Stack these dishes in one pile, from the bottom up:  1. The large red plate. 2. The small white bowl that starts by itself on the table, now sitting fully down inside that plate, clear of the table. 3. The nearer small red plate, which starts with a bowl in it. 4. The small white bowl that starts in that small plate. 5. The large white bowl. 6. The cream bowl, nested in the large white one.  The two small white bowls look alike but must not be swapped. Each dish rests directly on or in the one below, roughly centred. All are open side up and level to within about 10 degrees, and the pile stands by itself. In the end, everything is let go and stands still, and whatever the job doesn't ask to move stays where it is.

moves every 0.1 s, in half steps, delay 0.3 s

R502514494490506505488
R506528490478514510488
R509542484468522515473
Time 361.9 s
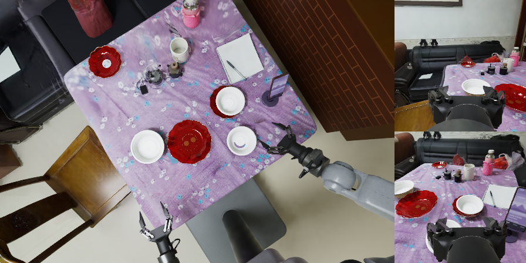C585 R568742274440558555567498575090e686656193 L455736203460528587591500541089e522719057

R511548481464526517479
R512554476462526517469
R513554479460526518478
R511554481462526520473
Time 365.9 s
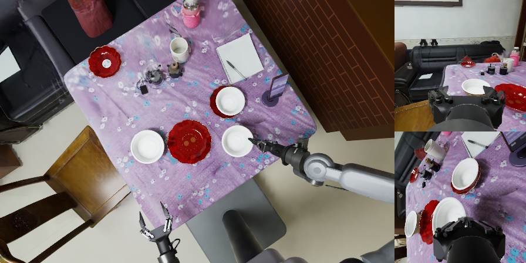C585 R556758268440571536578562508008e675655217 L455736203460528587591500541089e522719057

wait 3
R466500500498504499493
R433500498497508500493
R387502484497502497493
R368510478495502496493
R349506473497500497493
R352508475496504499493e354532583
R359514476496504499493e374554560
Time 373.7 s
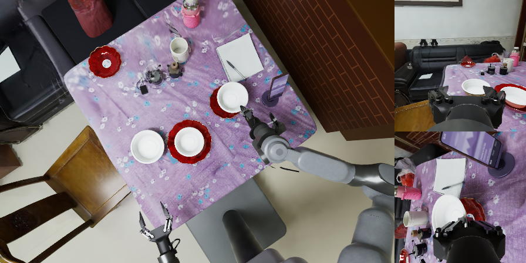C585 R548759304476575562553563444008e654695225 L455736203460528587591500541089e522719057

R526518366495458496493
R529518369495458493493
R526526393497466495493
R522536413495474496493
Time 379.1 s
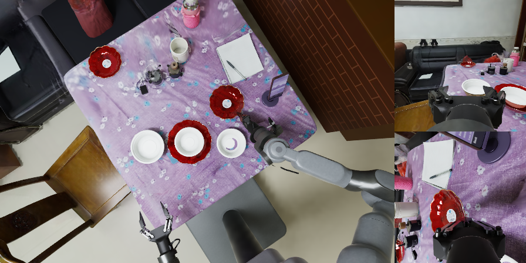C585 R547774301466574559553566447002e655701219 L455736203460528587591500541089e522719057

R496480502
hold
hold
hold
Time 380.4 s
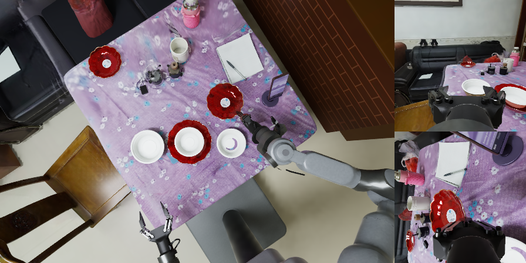C585 R543761298462573557556567451002e657697221 L455736203460528587591500541089e522719057

R398498407497462500498
R400498405496462502498
R401500406496462502498e452514528
R427518434497474500498e460512521
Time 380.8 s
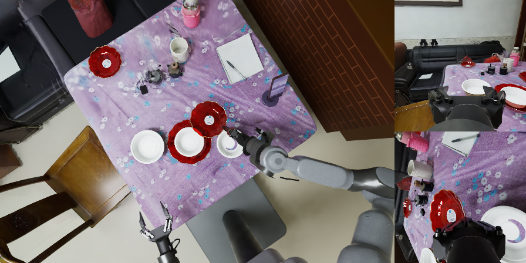C585 R525762281450575544568565466002e652700223 L455736203460528587591500541089e522719057

R452534458499482502498
R476544479499492502498
R491546492
R498534496
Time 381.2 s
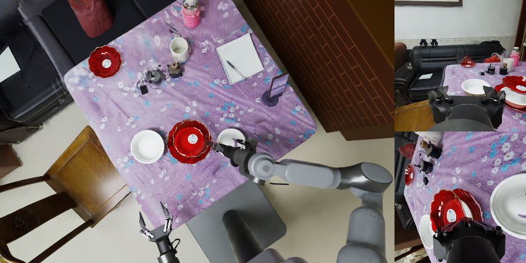C585 R509764265442575530574565481002e645703227 L455736203460528587591500541089e522719057

R500522494
R498510496500500500514
R498506496498500499511
R498504496498498499509
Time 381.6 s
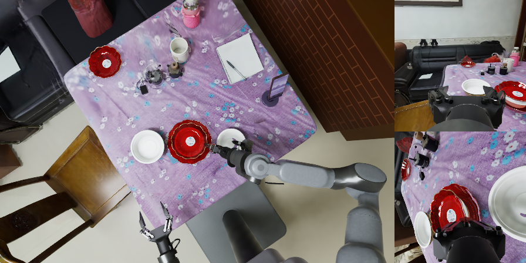C585 R507770263441575529574565482002e643705226 L455736203460528587591500541089e522719057

R497502497
hold
R500504497
R498504496
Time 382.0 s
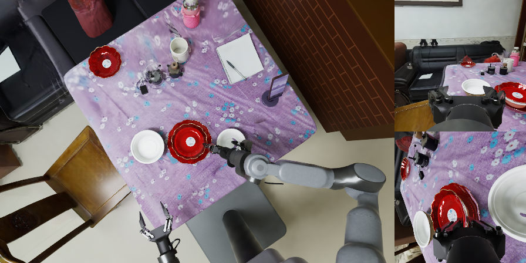C585 R507771263441576528574565482012e643706226 L455736203460528587591500541089e522719057

R498504496
R498504496
R500504497
R500504497
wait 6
R515482492
R534464485
R578466486
R614478490500504500500
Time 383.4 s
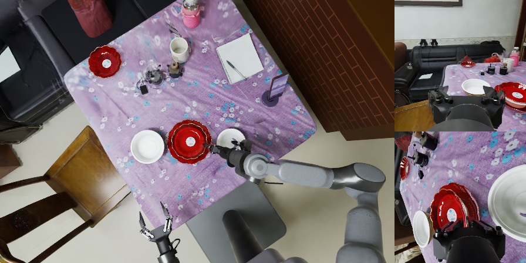C585 R507771262441576528574564482013e644704226 L455736203460528587591500541089e522719057

R644496492500504497506
R655504492500502494506
R664512491498502493505
R664512494498502493500
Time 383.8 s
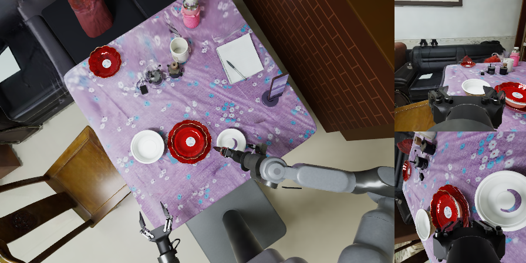C585 R522765259439575527573566481013e658692223 L455736203460528587591500541089e522719057

R640514494499502492500
R610512495501500490500
R560508491500500494500
R527506497
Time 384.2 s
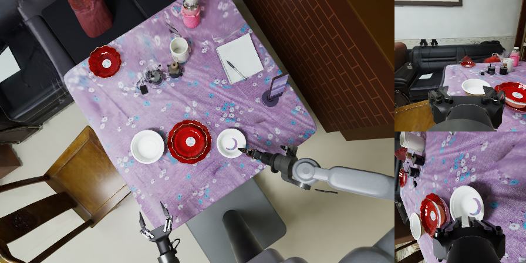C585 R550765257440575527572566478019e673661220 L455736203460528587591500541089e522719057

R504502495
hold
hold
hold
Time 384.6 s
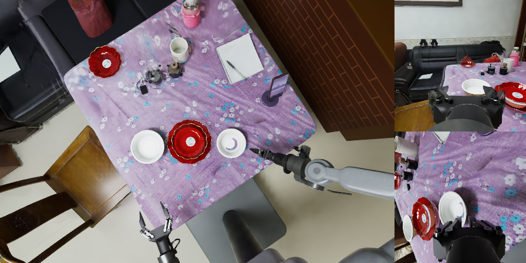C585 R560766257442577527574564478019e673648221 L455736203460528587591500541089e522719057

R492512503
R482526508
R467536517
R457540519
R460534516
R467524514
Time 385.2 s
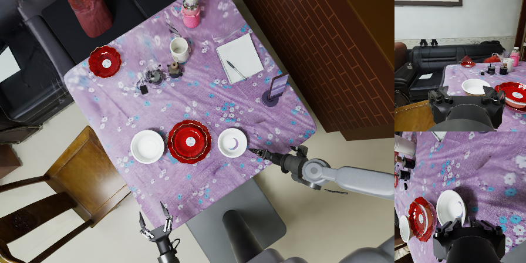C585 R559771257443578527575563478019e673654221 L455736203460528587591500541089e522719057

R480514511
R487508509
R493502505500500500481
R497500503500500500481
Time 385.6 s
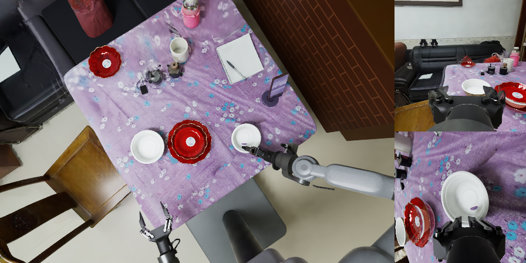C585 R553777259442577527574563478019e672668220 L455736203460528587591500541089e522719057

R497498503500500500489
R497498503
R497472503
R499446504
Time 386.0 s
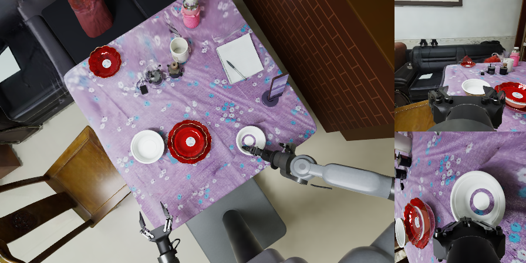C585 R552778260442577527574563478000e672670219 L455736203460528587591500541089e522719057

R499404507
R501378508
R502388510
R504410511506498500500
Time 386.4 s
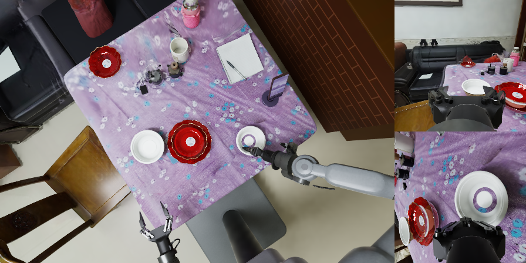C585 R552771259442577526574563476000e673664220 L455736203460528587591500541089e522719057

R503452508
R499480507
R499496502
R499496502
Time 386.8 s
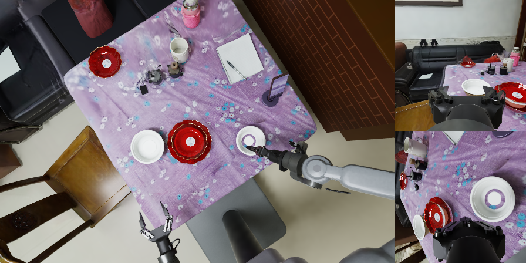C585 R552753260442577527574563477000e673647220 L455736203460528587591500541089e522719057

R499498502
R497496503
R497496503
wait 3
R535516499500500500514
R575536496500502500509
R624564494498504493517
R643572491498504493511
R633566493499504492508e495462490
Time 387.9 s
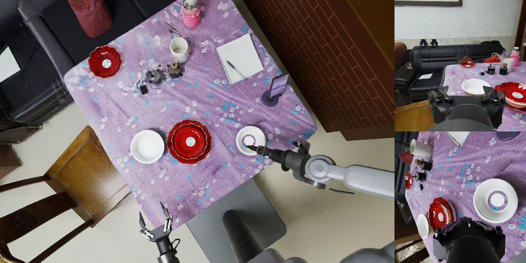C585 R554752260440575527572566479005e673642220 L455736203460528587591500541089e522719057

R614558493498504493500e504484490
R558528500
R524512502
hold
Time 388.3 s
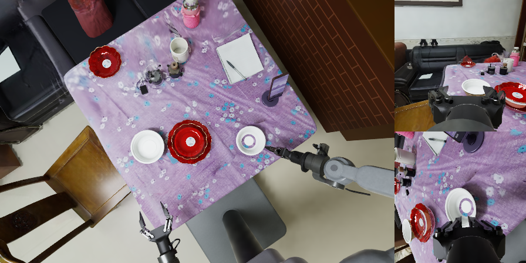C585 R578764258442577528573564476019e671630219 L455736203460528587591500541089e522719057

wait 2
R492512503
R482526508
R468538515
R462544517
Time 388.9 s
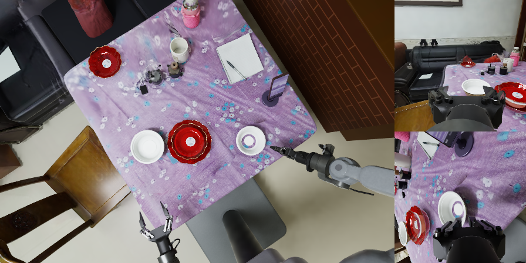C585 R583767259443577528574563475019e672631219 L455736203460528587591500541089e522719057

R464538514
R471530512
R481518510
R488510505
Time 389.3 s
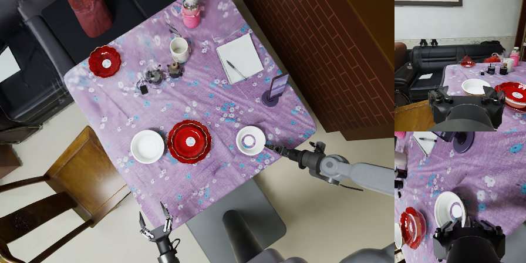C585 R578774261443578528574563476019e673641220 L455736203460528587591500541089e522719057

R495504503502500501481
R497502503500500500481
R500500503500500500490
R502500501500500500494
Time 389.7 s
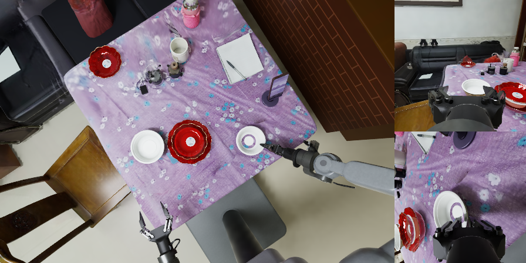C585 R575778262443577528573563476015e674648220 L455736203460528587591500541089e522719057

R502480501500500500494
R502458501500500500494
R480432501
R461414503
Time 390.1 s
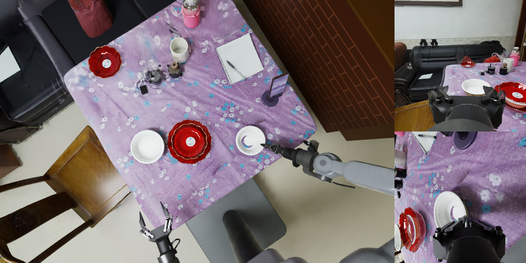C585 R575777263443577528573564476007e673647220 L455736203460528587591500541089e522719057

R429408502e509488484
R410408504503502500494e510520488
R411422502
R428440498502498507494
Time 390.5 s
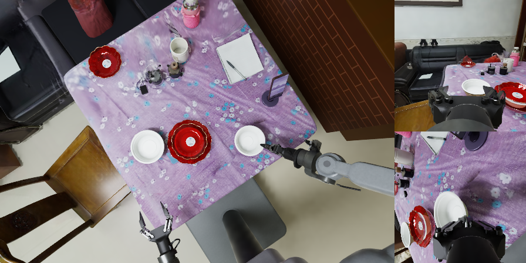C585 R570765262444578528574562475007e674640219 L455736203460528587591500541089e522719057

R466472500
R486488501
hold
hold
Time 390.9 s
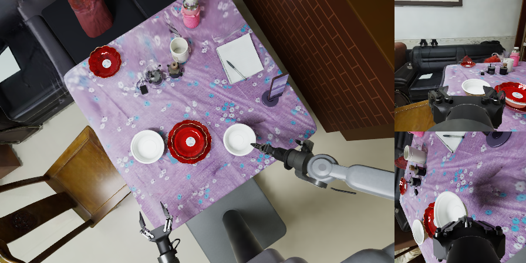C585 R556752262443577529573563475007e675644218 L455736203460528587591500541089e522719057

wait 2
R470500498 L495510509500498487491
R442500497 L491518519502496476491
R395496493 L482526530503492466479
R371494494499500504494 L479534537504490456484e468536549
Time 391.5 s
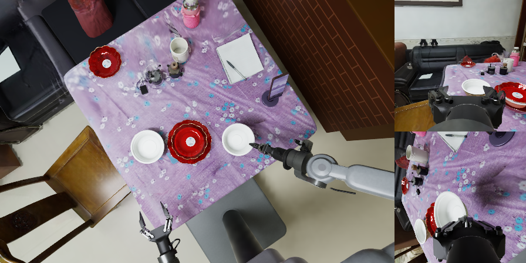C585 R555752263444577529573563475007e674647219 L455737204461528587591498542088e522720058

R353490492498500509494 L476534540505488454476e458536551
R351490492499500510494 L479538540501490456483
R356494492498500509494 L480538541502490454476
R361498486498498506494 L475534542505490454483e479532567
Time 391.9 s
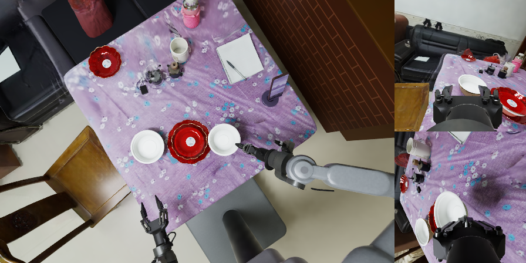C585 R537752262445578530574562474007e667669225 L451742210465537586584472547065e520726068

R389510491 L474538539504488453479e459522554
R411524489499498504494 L474540536501490456486
R454548495 L477538539502490454486
R480560493 L474540536502490454492e439508537
